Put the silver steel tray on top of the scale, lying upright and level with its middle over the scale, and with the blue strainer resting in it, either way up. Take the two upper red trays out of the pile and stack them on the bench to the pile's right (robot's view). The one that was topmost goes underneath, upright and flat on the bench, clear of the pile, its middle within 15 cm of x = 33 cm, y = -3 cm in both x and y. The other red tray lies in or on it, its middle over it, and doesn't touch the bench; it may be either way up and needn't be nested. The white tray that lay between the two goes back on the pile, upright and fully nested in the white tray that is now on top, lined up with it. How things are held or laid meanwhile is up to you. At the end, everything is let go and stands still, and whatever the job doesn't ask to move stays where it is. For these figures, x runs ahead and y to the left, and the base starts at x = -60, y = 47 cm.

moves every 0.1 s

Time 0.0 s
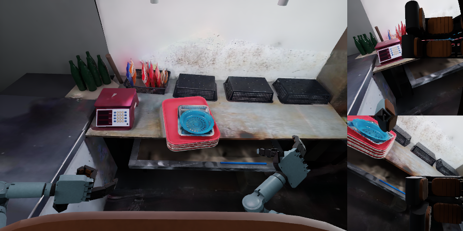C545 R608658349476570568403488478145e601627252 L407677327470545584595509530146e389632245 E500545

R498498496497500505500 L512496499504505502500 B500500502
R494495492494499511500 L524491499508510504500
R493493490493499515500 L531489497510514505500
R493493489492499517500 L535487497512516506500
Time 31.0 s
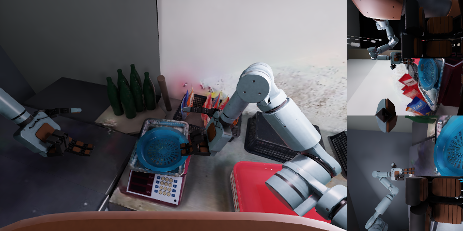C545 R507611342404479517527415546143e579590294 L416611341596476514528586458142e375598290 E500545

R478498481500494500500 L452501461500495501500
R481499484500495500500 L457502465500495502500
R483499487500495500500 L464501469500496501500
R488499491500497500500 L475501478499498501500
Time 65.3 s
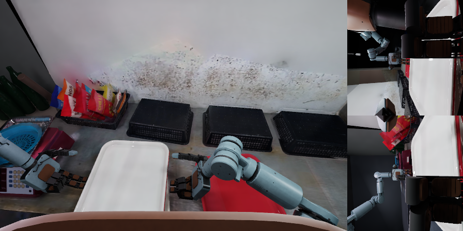C545 R498655325405479524530415544143e582615274 L400658330597477506523587457141e355606266 E500545

hold
hold
hold
R498502502 L498500501
R496503504500499500500 L496500502500499500500
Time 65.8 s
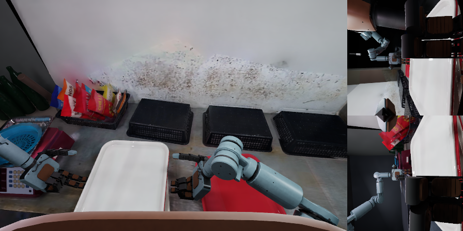C545 R498656326405479524530416545143e582615274 L400658331597477506523587457141e355606266 E500545

R495503503 L498501502
R495503502 L501502501
R493503501 L505503500
R491503501 L509503499
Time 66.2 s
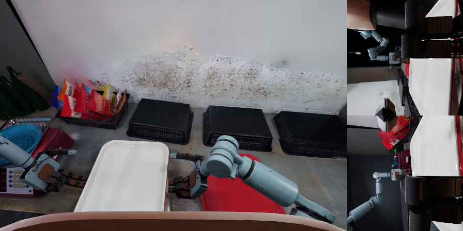C545 R495658327405479524530416545143e579614275 L400658331597477507524587458141e355606266 E500545

R491502500 L510502499
R491500500 L509501499
R492500500 L508500499
R493500500 L507500499
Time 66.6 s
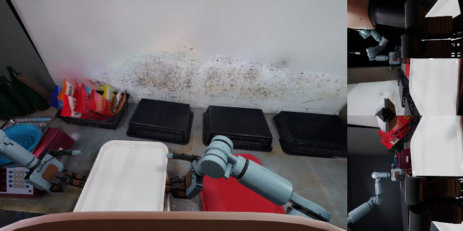C545 R492658327405479524530416545143e577612276 L404658331597477507524587458141e356607266 E500545

R496500500e501495505 L504501499
Re503497505
hold
hold
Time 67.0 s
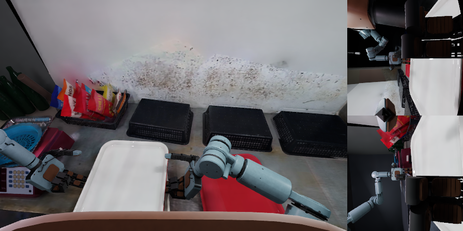C545 R491658326405479523530416545145e577611277 L404658331597477507524587458142e356607266 E500545

hold
R500493500500500500478 L500493500500500500479
R500486500500500500478 L500486500500500500479
R500484500 L500485500
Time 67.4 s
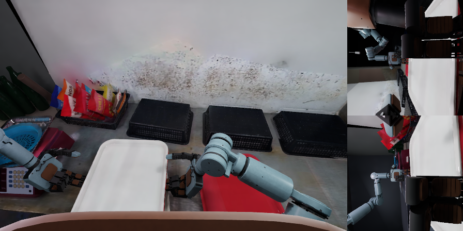C545 R492655327405481524529415545126e577611277 L404656331597478508523587457125e356606266 E500545

R499484500 L500484500
R498491500 L500491500
R498497500 L500498501
hold
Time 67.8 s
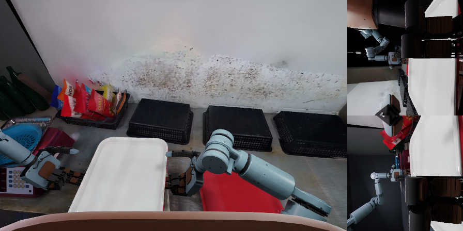C545 R492652327405480524529415545126e577610278 L404652331597478507523588458126e355605267 E500545

hold
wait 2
R505500499 L507500499
R511500498 L513500499
R525499498 L526499498
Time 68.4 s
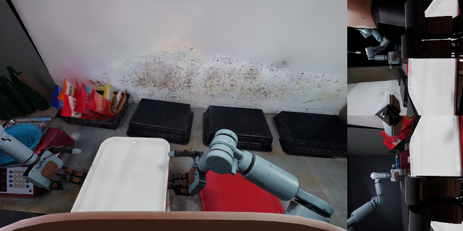C545 R496651327405480524529415545126e581611278 L408652331597478508523588458126e357607267 E500545

R537500496 L538499497
R550501496 L551500495
R558500495 L560500495
R562500495 L564499495
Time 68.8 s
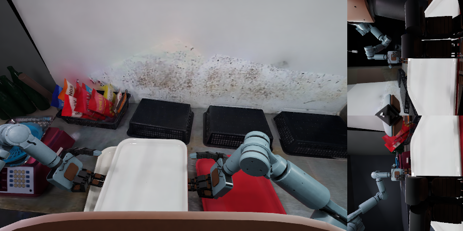C545 R518651324405480524529415545126e598617273 L430653329597478509523587457126e366612270 E500545

R563501495 L564498495
R564501495 L565498494
R564501495 L565498494
R563501495500502500500e536503477 L565498494501502499500
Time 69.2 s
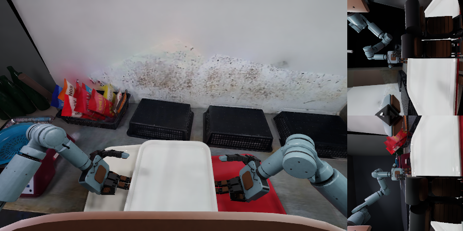C545 R546651321405480524529415545126e617619265 L458653326597478508523588458126e383616274 E500545

R563501495e534501476 L565498494
R563501495 L565497494
R564500495 L565497494
R564500495 L565498494
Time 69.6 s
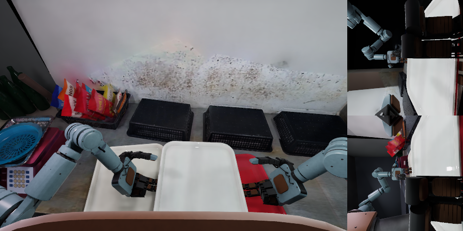C545 R574651318405480524529415545126e632617255 L485653324597478507523588458125e404616278 E500545

R564501495 L565498494
R563501495 L565497493500502500500
R563501495499502499500 L565497493
R557500496 L558498494
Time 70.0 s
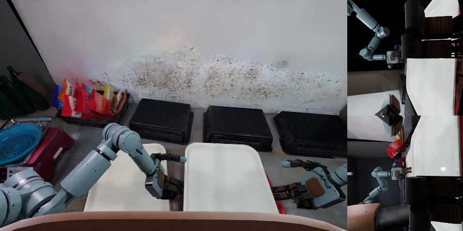C545 R600651315405480524529416545126e644611247 L513654322598479506522588458125e425610279 E500545

R550500496 L552498494
R539506497e507496494 L540504495
R530512498e502500496 L531509496
R516522499 L518520498
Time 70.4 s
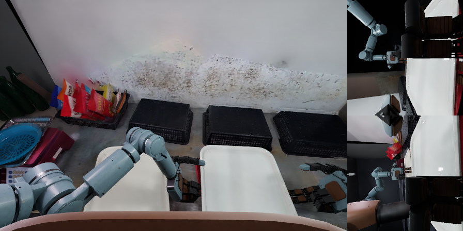C545 R616655314405480525529415545126e647608245 L528657320598479505522588458125e438601279 E500545

R507530500 L508528498
R501530499 L503529498
R500528499 L501527499
R499520500 L500519500
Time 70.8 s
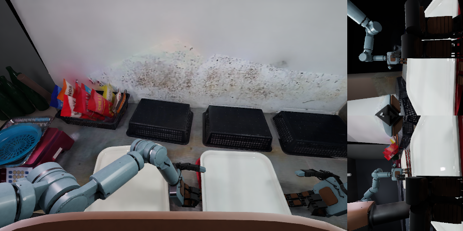C545 R617667313405480525530416545126e645611244 L529669320598478505522588458125e442598279 E500545

R499514500 L500512499
R499507500 L501506500
hold
hold
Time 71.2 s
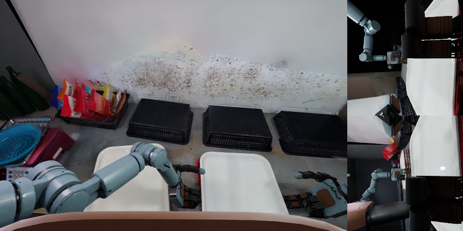C545 R617669313405480526530416545126e644611244 L529672320598479505522588457125e443596280 E500545

hold
hold
R500500500500500500523 L500499500500500499522
R500500500500500500523 L500499500500500499522
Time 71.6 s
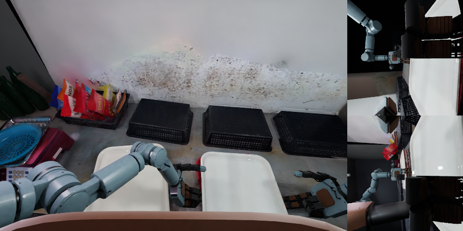C545 R617669313405480526530416545142e644611245 L530670320597477505523588458139e443596280 E500545

R500500500500500500506 L500501500500500500506e501497502
Le502496502
hold
hold
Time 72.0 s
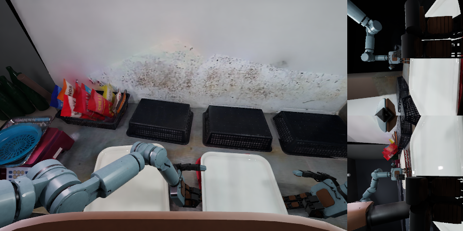C545 R617669313405480525530416545143e644611245 L530670320597477505523588458140e442597280 E500545

R505500499 L495501500
R510500499 L490500501
R511497499 L488498500
R510493499 L489494499
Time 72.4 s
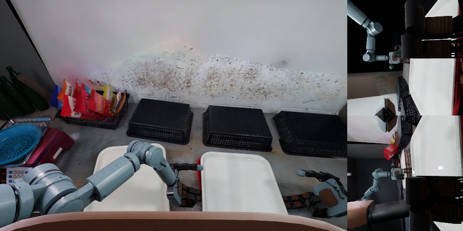C545 R620668313405480525530416545144e645610245 L527669320597477505523588458141e437602279 E500545

R508483498 L489484498
R507474497 L489475497
R506476498 L491477496
R505481499 L493481497
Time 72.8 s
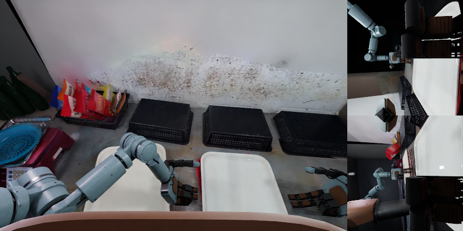C545 R623659312405480525530416545144e648608244 L522660319597477505523588458141e431607278 E500545

R502494499 L496495499
R501506500 L499508500
R501506500 L500506499
R500502500
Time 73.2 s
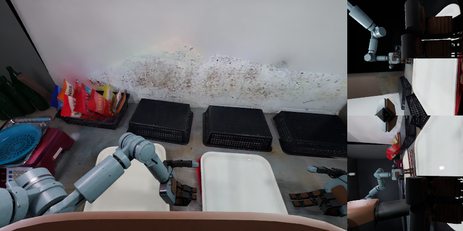C545 R623659312405480525530416544144e648607244 L521660319597477505523588458141e430608278 E500545

hold
hold
R498504500 L504504500
R497508501 L506508501
R496511502 L509510502
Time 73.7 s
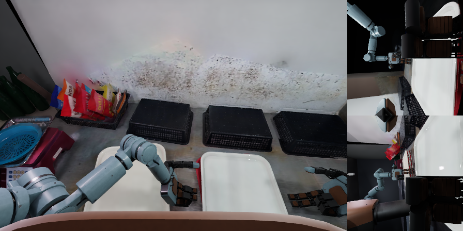C545 R622661312405480525530416544144e648608244 L523663319597477505523588458141e432607278 E500545

R494513502500500501500 L510512503
R492509502 L510507502500501501500
R491505501 L510503500
R493502501 L509501500
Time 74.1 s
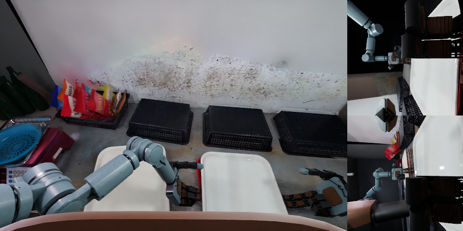C545 R619664313405479525531416545144e646610244 L527666320597478504522588458141e437602279 E500545

R494501500 L507500499
R496500500 L504499500
hold
hold
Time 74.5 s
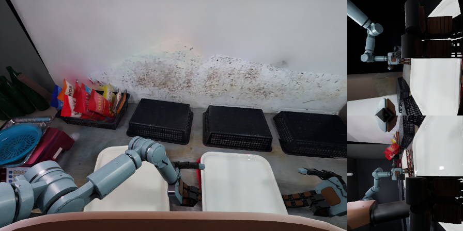C545 R619664313405479525530416544144e646610244 L528666320597478504522588458141e439600279 E500545

hold
R500500500500500500473 L501500500500500500473
R500500500500500500473 L500501500500500500473
R499500500500500500494 L500500499500500500495
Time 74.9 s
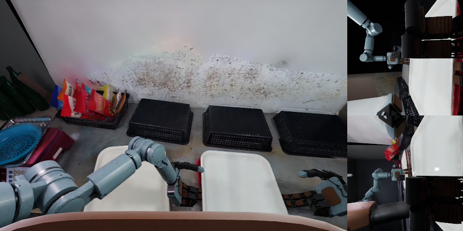C545 R619665313406480526530416544125e646610244 L527667320598479504521588458118e439600279 E500545

hold
hold
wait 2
R500495500 L501495500
R500490500 L501489500
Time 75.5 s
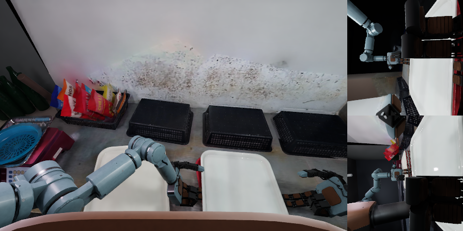C545 R619663313406480526530416545125e646610244 L528665320598479504521588458119e438601279 E500545

R499489502500498500500 L501488499500499499500
R499490503 L501490498500498499500
R500494507500496501500 L500495493500496500500
R499498510500493501500 L500498490501494500500
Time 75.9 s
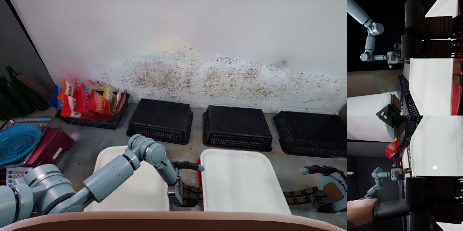C545 R619660315404480521528416546125e646608248 L527662318597479510523588459119e436604277 E500545

R498499512500493500500 L501500488501494499500
R498499513500493500500 L501500487500493499500
R499502510501495500500 L501502490500495500500
R499504507501496500500 L501504492500497500500
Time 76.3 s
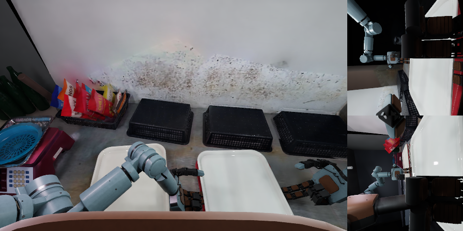C545 R619661319403480512523416548125e644607257 L527663313596479519527588462119e434610272 E500545

R499507504 L500507496
R500509502 L500509499e497500503
R499505500 L500505500e498498504
hold
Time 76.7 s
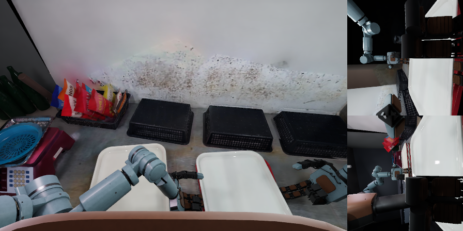C545 R619663320403480510522416549124e643607259 L527666312596479520527588462119e433610272 E500545

hold
hold
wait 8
R505500501500500501529 L497499500500500500528
R509500501500500501529 L492499500500500500528
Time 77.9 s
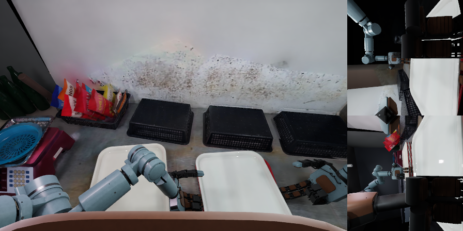C545 R619663320403479509523416549138e643606259 L527664313595477520529588462138e433611272 E500545

R511498501500501500509 L489499500500500500509
R512497501 L488498500
R507498501 L493499500
hold
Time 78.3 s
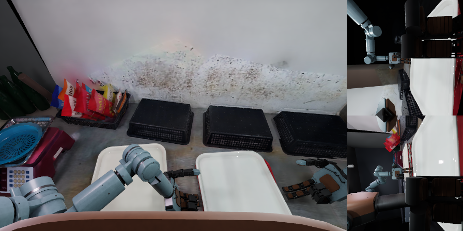C545 R622662320403478510523416548143e643605260 L523663313595477520529588462141e429613272 E500545

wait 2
R498501500
R496502500 L499501501
R493503499 L503503501
R491504499 L508504501
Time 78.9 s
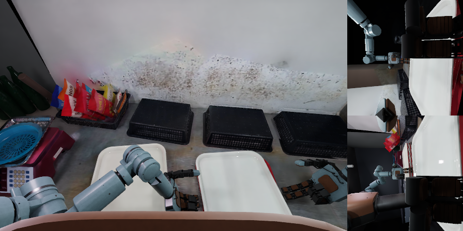C545 R620663320403479510523416549143e643606259 L524665312595478520528588462141e430612272 E500545

R490503499 L510502500
R490501499 L510500501
R491501499 L509500501
R492501499 L508500500
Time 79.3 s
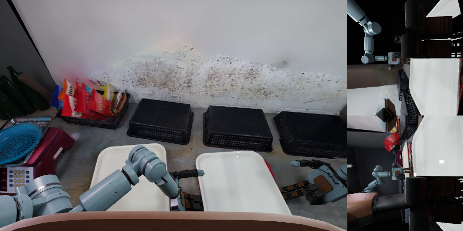C545 R616664320403479510523416548143e642607258 L528665313595478520528588462141e434610272 E500545

R496500499 L505500500
hold
hold
hold
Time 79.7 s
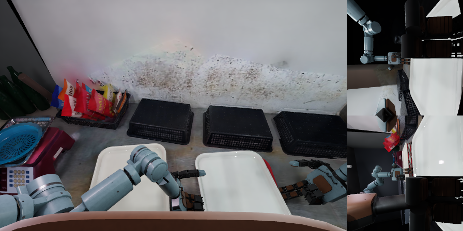C545 R616664320403479510523416548143e642607258 L529665313596478520528588462141e435609272 E500545

R500493500500500500479 L500493501500500500479
R500486500499500500479 L500486500500500500479
R500485500 L500484500
R499484501 L501483501
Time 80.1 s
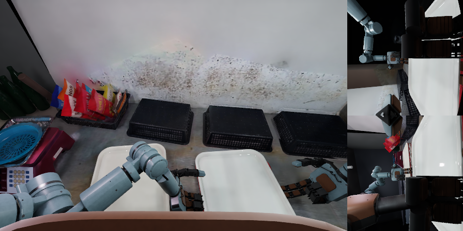C545 R616659320403480511523416549126e643606258 L528661313596479520527588461126e434609273 E500545

R499491500 L501490501
R499498500 L501497500
hold
hold
R499494500 L500493501
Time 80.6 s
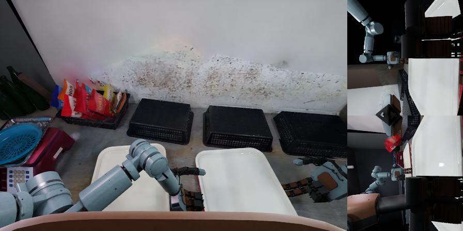C545 R616657320403480511523416549126e644606258 L528659313596479520527588461126e434609274 E500545

R498488500 L500488501
R490485501 L492484501
R481483502 L483482502
R472490503 L473490503
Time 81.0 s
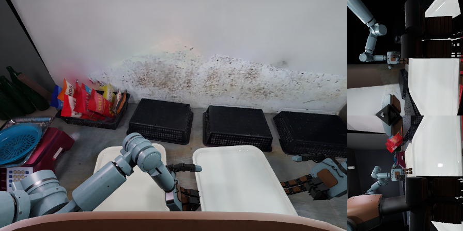C545 R611651321403480512523416549126e643606259 L522652313596479520527588461126e429610275 E500545

R465497503 L467497504
R453499503 L455499505
R443500504 L444500506
R438500504 L440501506
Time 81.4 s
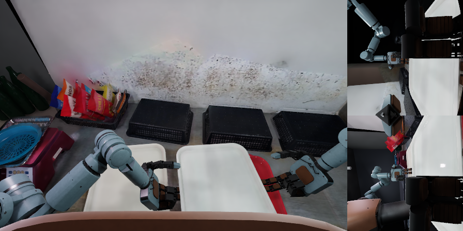C545 R590650323403480511523416549126e635611262 L501651316596479520528588462126e412616276 E500545

R437499505 L438501506
R436499505 L438501507
R436499504e460512515 L438501507
R435499504e458510515 L437501507
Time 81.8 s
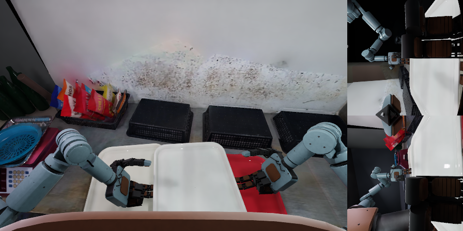C545 R563651326403480512523416549126e621616268 L474651318596478520528588461126e388617274 E500545

R434499505 L437501507
R436499505 L437501506
R436499504 L437501506
R436498504501498500500 L437501506
